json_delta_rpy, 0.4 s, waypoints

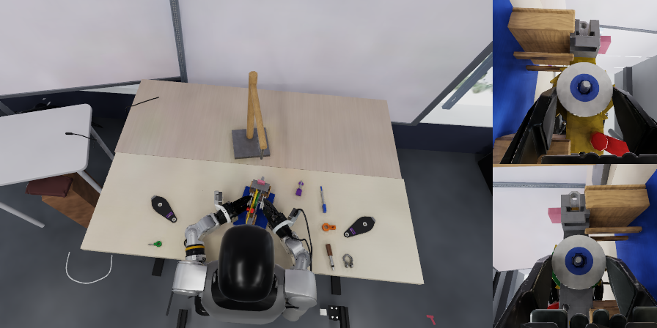R 284 -54 84, 81 59 -2, -3 1 -100, 50. L 291 3 86, 59 -80 -2, 4 0 100, 49. Camera -91 8 1041, 49 1 -87, 7 -100 2

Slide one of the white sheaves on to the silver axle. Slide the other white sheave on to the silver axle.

{"right": {"position": {"x": 0.2, "y": 4.9, "z": 0.3}, "rotation": {"roll": 0.0, "pitch": -0.1, "yaw": 0.4}, "grip": 0.47}, "left": {"position": {"x": -1.0, "y": -3.2, "z": 1.2}, "rotation": {"roll": -0.1, "pitch": -0.2, "yaw": 0.1}, "grip": 0.47}}
